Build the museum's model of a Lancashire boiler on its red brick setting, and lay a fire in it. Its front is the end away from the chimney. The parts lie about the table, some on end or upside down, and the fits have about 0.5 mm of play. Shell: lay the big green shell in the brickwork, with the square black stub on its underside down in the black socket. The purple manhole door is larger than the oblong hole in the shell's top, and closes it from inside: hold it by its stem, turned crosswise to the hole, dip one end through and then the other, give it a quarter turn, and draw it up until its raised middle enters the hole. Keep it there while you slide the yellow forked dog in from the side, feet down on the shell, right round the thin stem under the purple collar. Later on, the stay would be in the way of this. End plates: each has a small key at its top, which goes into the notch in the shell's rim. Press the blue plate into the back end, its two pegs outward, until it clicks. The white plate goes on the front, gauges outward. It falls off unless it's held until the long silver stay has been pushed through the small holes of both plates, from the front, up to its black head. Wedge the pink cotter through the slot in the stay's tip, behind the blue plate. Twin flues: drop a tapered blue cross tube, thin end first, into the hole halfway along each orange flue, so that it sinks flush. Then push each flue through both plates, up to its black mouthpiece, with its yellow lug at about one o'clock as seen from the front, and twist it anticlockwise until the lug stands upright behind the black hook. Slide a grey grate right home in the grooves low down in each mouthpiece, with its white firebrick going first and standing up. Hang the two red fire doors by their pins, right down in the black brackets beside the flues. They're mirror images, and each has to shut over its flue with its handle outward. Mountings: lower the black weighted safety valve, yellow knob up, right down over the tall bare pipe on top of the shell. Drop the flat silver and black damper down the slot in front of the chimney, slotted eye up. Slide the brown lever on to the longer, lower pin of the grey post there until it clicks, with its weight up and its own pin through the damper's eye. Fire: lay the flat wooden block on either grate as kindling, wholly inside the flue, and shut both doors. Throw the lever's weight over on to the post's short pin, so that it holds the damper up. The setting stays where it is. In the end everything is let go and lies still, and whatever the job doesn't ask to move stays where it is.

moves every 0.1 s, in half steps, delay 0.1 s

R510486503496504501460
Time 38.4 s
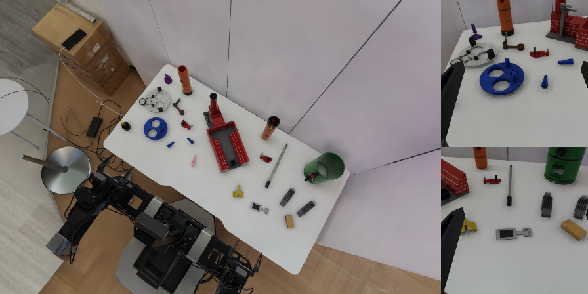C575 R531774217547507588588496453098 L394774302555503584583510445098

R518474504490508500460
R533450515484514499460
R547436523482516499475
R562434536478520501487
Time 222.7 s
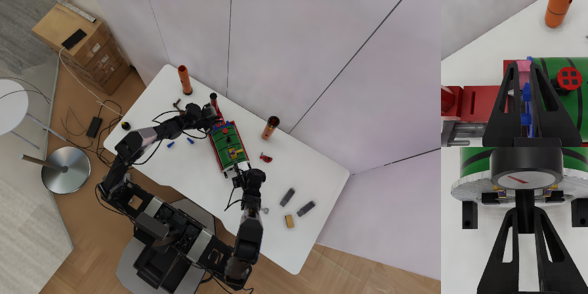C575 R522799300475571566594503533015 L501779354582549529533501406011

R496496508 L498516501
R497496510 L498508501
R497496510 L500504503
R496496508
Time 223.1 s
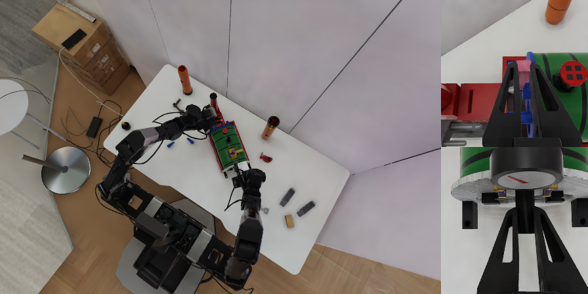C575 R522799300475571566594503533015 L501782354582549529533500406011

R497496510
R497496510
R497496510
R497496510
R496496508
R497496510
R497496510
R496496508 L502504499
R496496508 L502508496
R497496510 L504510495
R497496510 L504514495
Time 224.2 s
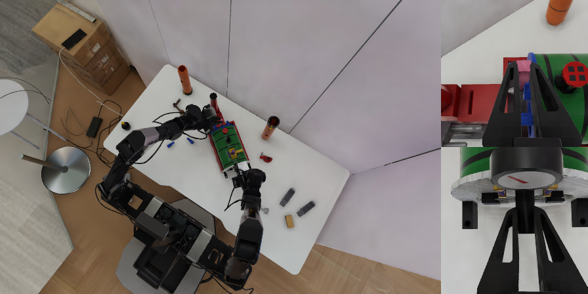C575 R522799300475571566594503533015 L501783354583548529534500406011

R496496508 L504512495
R496496508 L502512496
R497496510 L500512497
R497496510 L500512497
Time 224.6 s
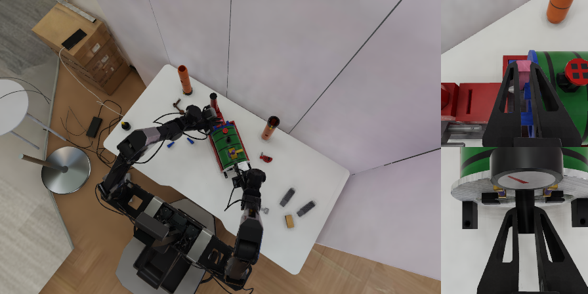C575 R522799300475571566594503533015 L501784355583548529534500406011

R496496508 L499514498
R497496510 L498516501498500501490
R497496510 L498516501
R497496510 L497516500497500502490
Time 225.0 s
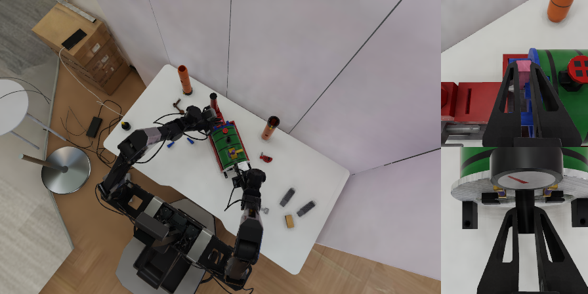C575 R522799300475571566594503533015 L501786355583548529534500406011

R496496508 L499516498
R496496508 L499514498497500500490
R497496510 L499518498
R497496510 L499518498496500501490
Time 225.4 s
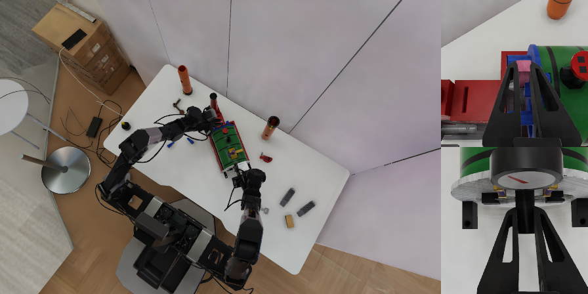C575 R522799300475571566594503533015 L502788355583548529534498406012

R496496508 L499514498
R497496510 L499514498
R497496510 L498516501497500500490
R496496508 L497516500
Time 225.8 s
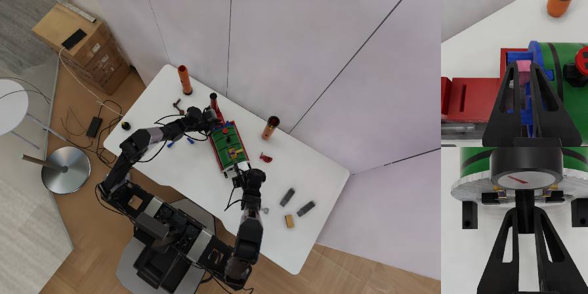C575 R522799300475571566594503533015 L502790355583549528534497406012

R496496508 L497518500496500501490
R497496510 L497516500
R497496510 L498514501
R497496510 L497512500
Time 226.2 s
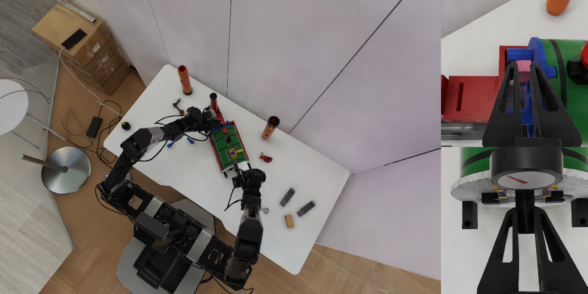C575 R522799300475571566594503533015 L501792355583548527533495406012

R496496508 L497510500
R496496508 L497510500
R497496510 L497510500
R496496508 L497510500
R496496508 L499510498
R497496510 L499508498
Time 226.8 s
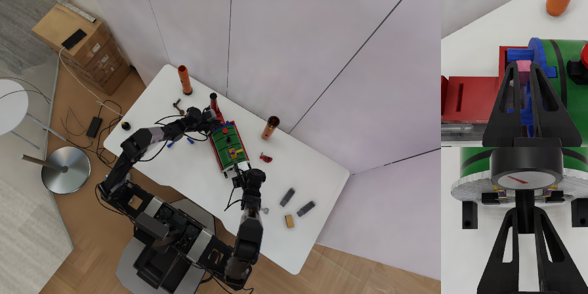C575 R522799300475571566594503533015 L502792355584548527533495406012

R496496508 L497508500
R496496508 L499508498
R496496508 L500508500
R497496510 L500508500
R497496510 L500506500
R496496508 L500506500
R498498507503500500516 L500504500498500501514
R500498503500500500516 L500502500500500500505
R500502497498500501510
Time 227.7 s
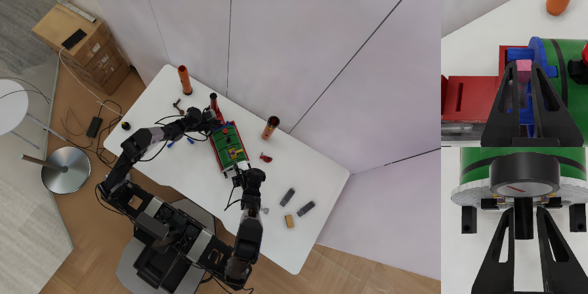C575 R522798301475570567594502533024 L501794355583549527534495406016

R501506492 L503484498
R501506492 L504480499
R501506492 L504480499
R502506493 L503482500
R502506493 L503484500
R502506493 L503486500
R501504494 L503488500
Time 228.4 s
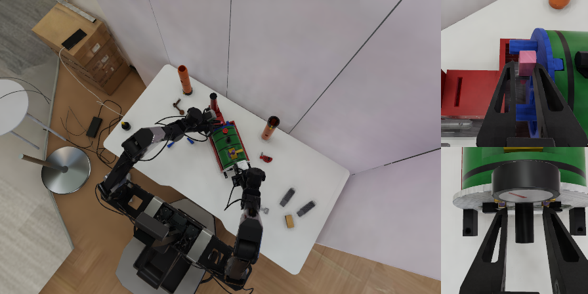C575 R522798301475570567594502533029 L501795355582550527534494406016

R500502497 L502492499
hold
hold
hold
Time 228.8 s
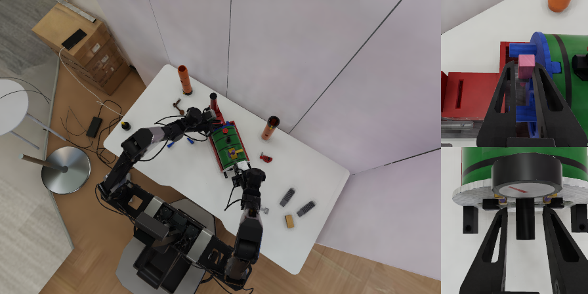C575 R522799301474570566594503533029 L501794355583549527534495406016

hold
R509482496502502499540 L492484499
R518462491503502498540 L482466496
R546436491506508498539 L454466489496494508500
R568418495512512499519 L432478485492488516500
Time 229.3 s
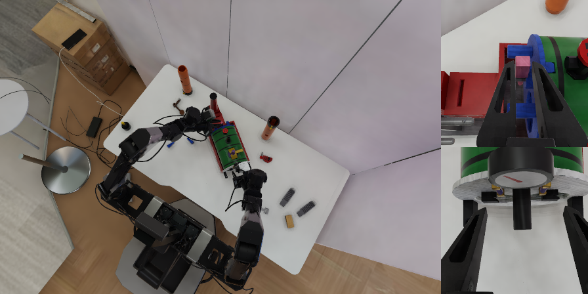C575 R524796299476571566595503532068 L499790354582550527534494406016

R591416505515520497508 L400506479487482529500
R599422514516524495500 L380524472483480537500
R599450544519526496500 L370540469480478540500
R599476566521528495500 L371544471480480540500
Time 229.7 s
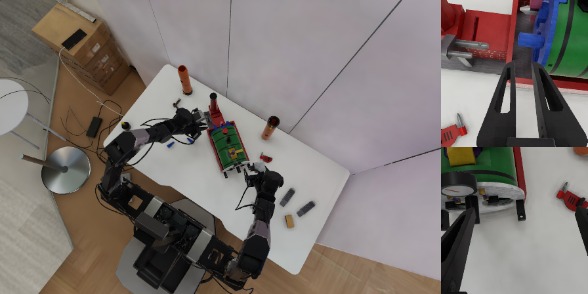C575 R540781300486564575598499520081 L480792350567568530546495411016

R577506587524526495500 L373552469480482540500
R557518597526524498500 L374556471477482539500
R536526600530522500500 L376560467477482539500
R528530601531520502500 L375560465475484541500
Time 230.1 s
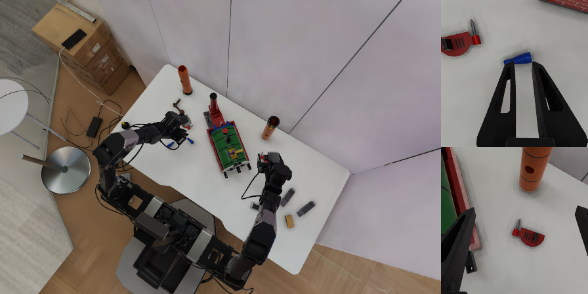C575 R555780316503550587600495500081 L456802344543587526558496418016

R517534597532516503500 L379560457474486539500
R514534594532516503500 L384558457473486537500
R505528568522510503500 L417550465479490528500
R500522547514506502500 L445540476486492518500
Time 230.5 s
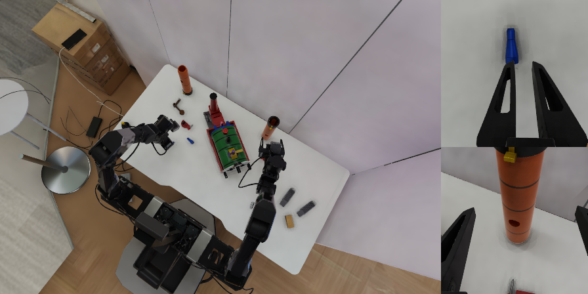C575 R560785334513531594599499487081 L434812336518597514566499425016

R502508526506504501500 L476528488493496508500
R500496517 L489518496
R499496508 L497510500
R498498504 L497506500
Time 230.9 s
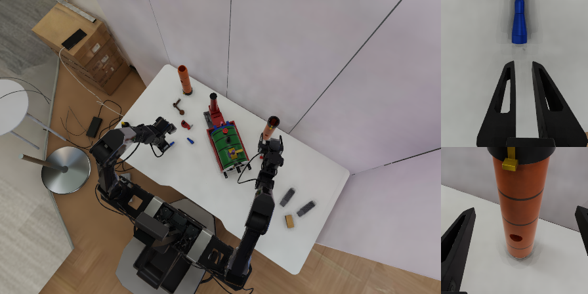C575 R560787339515527595599500485081 L430816334513599510567499426016

L496506498
L496504498
L497504500
L497504500
hold
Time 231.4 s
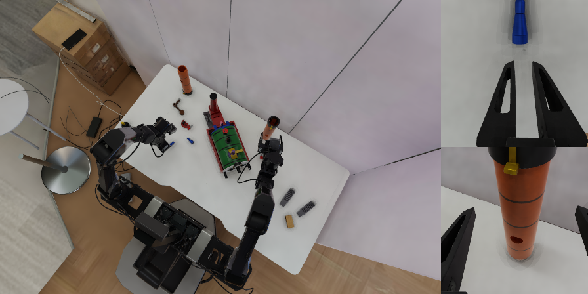C575 R560787339515527595599500485081 L430817334512599510567499426016

hold
hold
R501504514502500499495
R501508529502500499495
R502514540500500500495
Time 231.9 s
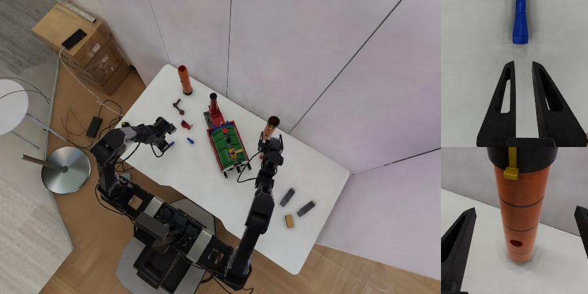C575 R560787341515526595599500484078 L430817334512599510567499426016

R504516542498500501495
R506512538500500500495
R505508531500500500495
R503506525
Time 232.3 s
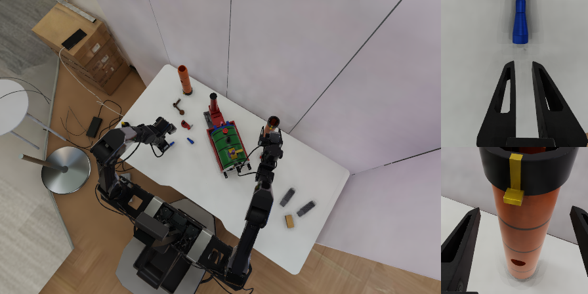C575 R561789348515526595599500484072 L429817334512599510567499426016

R504506522
R502504516
R503504510
R501502504
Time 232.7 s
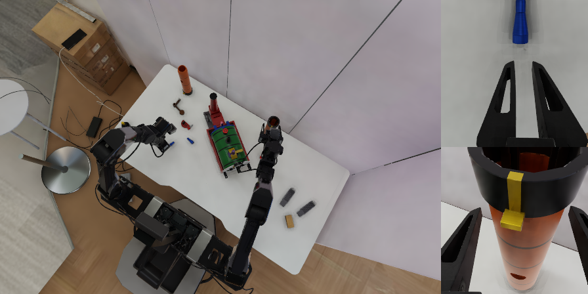C575 R561790352515526595599500484070 L429817334512599510567499426016

hold
hold
hold
R500500500500500500460
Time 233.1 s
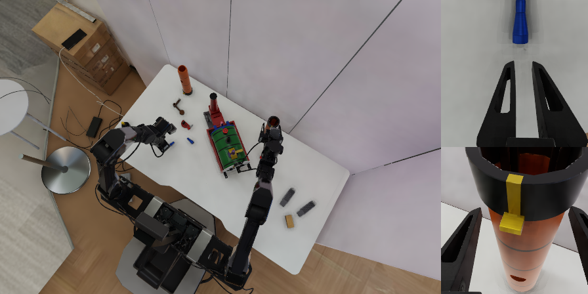C575 R562791352515526595599500484070 L429817334512599510567499426016

R500500500500500500460
R500500500500500500460
R500500500500500500460
R500500500500500500460
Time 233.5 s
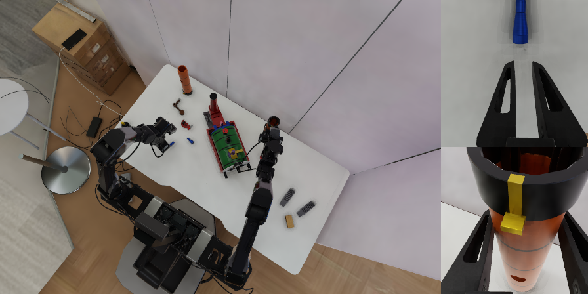C575 R562791352515526595599500484048 L429817334512599510567499426016

R500500500500500500460
hold
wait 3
L502516499501500502522
L506532498502500503522
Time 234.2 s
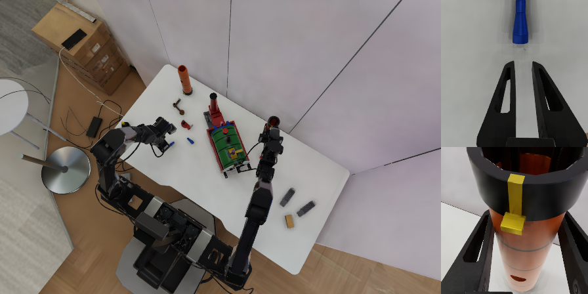C575 R562791352515526595599500484048 L429817334512599510568499426021

L506544498501500504513
L506546498
L506540501
L504534499
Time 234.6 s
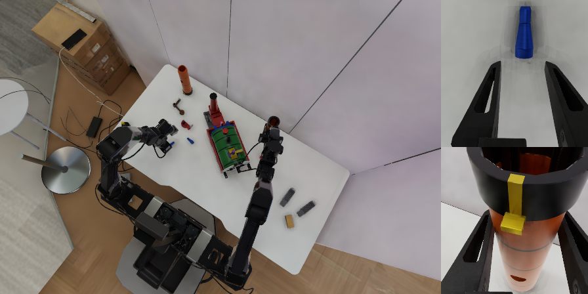C575 R562791352515526595599500484048 L430825335510599511568501427037

L504526499
L504522499
L504516499
L504512499
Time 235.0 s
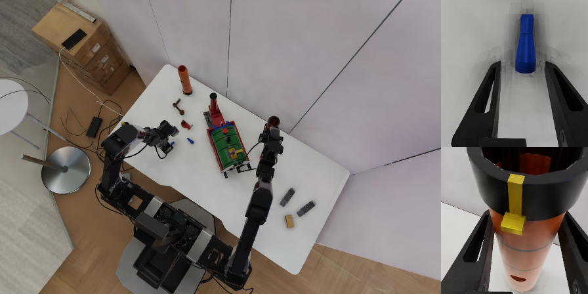C575 R562791352515526595599500484048 L430830336510599511568501427037

L503506498
hold
hold
hold
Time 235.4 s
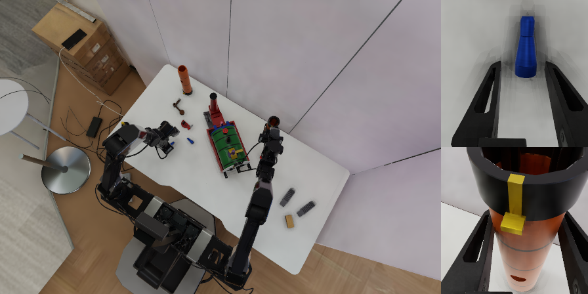C575 R562791352515526595599500484048 L430831335510599511568501427037

hold
L503500500502500499462
L501500502502500499462
L500500500500500500476
L500500500500500500485
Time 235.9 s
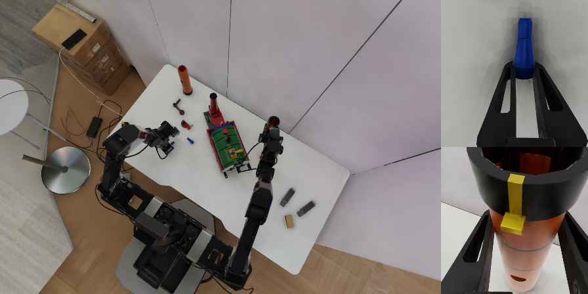C575 R562791352515526595599500484048 L431831335510599511568501427016

L500498500500500500485
L500498500500500500485
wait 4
R500480500 L507478500500500497490
R502460499502500499490 L514454499498498494490
R506456491498500501490 L554442492493484480490
R512452486497500500490 L591442485486472468490
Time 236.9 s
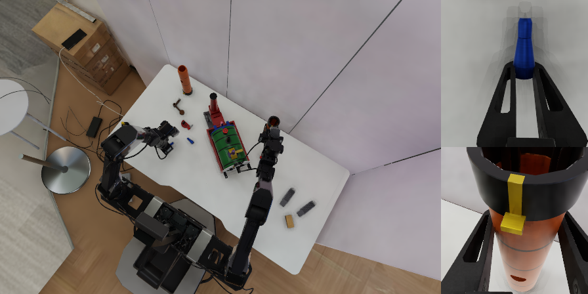C575 R561790352515529594599501484048 L432827334511599509571498429016

R518450477494500502490 L606448469479474465490
R523452468490500503490 L604450463476474468490
R525456457486500505490 L601454455471474471490
R524456452486500505490 L598458450468476474490
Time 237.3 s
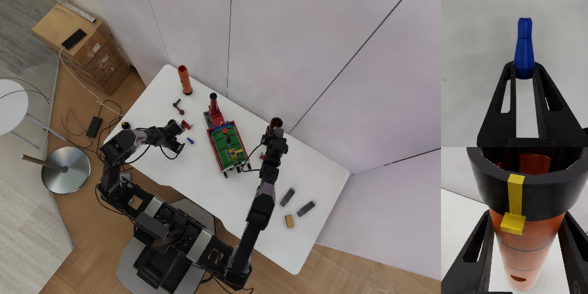C575 R563786346513539591599503484048 L451817327532595498581472449016

R522458449486500505490 L593456444463478477490
R520462446485500506490 L590454441462478478490
R515466437483500507490 L584450435460480482490
R512466429483502510490 L581446431458484484490
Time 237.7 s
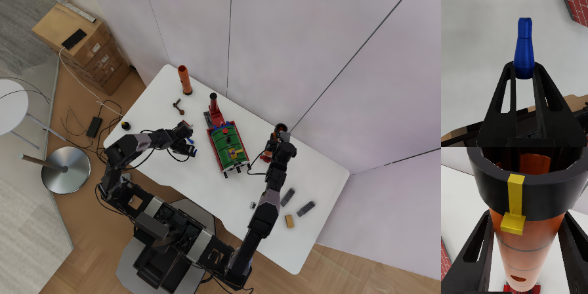C575 R566783336510552585598507484048 L468808316548586481583449476016

R507468418481504514490 L575442427456486488490
R502474412479506518490 L571442425453488490490
R495484409479510523490 L569442422452490493490
R491494410479512525490 L566444421453490497490
